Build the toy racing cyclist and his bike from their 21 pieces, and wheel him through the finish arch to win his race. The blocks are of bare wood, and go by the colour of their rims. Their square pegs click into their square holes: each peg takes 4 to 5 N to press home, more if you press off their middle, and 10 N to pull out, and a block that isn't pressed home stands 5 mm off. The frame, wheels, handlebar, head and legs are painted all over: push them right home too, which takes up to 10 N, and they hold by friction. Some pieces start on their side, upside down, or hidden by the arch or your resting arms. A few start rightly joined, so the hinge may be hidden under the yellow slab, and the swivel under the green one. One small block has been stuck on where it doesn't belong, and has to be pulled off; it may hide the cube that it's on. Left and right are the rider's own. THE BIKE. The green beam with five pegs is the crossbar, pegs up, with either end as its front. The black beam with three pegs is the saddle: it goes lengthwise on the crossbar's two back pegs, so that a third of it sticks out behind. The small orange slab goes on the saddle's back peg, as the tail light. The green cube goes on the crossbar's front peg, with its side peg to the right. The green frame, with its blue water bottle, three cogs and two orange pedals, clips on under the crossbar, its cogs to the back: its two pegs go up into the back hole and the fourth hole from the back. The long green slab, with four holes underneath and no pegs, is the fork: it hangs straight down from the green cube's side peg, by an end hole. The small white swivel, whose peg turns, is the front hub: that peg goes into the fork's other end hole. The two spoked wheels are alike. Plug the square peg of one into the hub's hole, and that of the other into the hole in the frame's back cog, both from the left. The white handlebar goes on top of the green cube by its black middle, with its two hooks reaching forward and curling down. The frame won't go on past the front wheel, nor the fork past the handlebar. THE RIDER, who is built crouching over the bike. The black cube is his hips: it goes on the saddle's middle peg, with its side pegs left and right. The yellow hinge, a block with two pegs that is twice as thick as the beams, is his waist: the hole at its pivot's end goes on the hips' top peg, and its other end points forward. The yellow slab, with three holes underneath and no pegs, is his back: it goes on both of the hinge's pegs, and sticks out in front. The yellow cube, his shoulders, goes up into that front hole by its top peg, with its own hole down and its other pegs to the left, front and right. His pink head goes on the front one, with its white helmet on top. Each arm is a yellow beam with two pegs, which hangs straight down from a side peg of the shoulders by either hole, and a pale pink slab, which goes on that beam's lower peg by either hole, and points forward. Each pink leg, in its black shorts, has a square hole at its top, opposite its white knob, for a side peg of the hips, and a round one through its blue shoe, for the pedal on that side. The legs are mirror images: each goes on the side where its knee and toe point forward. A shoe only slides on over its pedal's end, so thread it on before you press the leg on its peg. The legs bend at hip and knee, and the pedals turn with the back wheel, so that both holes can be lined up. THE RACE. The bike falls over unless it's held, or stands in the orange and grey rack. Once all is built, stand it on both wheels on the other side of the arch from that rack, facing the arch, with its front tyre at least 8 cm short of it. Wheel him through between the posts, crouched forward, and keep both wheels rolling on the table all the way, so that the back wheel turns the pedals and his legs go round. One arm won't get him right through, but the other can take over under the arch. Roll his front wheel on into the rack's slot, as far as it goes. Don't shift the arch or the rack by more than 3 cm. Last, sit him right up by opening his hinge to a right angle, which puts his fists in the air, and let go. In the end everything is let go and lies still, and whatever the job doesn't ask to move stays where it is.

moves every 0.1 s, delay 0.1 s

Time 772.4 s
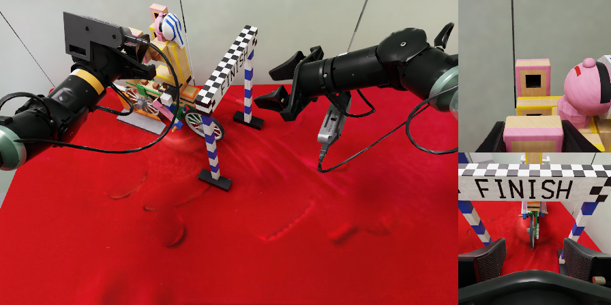C558 R512612353426556537543497590067 L455594372537516591592503462032

L504499498
L504499498
L504498498
L504499499
L503499499
L503499499
L503498499
L503499499
L503499499
L503499499
L503499499
L503499499
L503499499
L503499499
L502499499
L502499499
L501499499
L501499499
L501499500
L502498499500500501500
L502498499501500502500
L502498499501500503500
L501498500501500503500
L500498500501500503500
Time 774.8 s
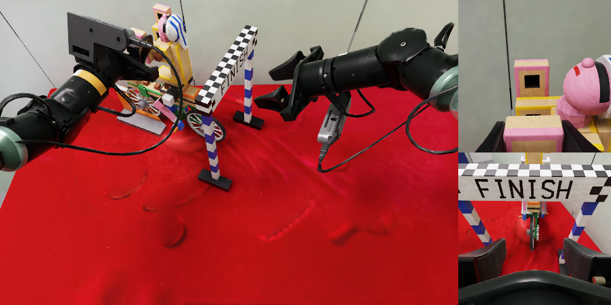C558 R512612353426556537543497590067 L457594371538516591592506460032

L499498500501499503500
L499498500501499503500
L499498500501499503500
hold
hold
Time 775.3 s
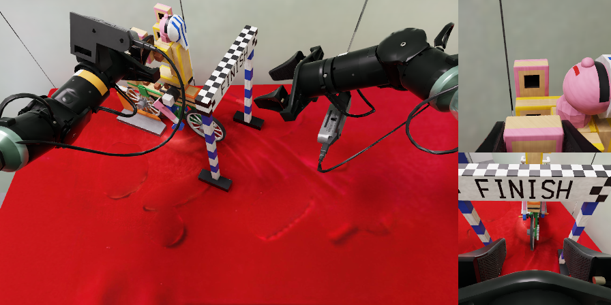C558 R512612353426556537543497590067 L457594371538516591591509460032

L498499501
L498499501
L498499501
hold
hold
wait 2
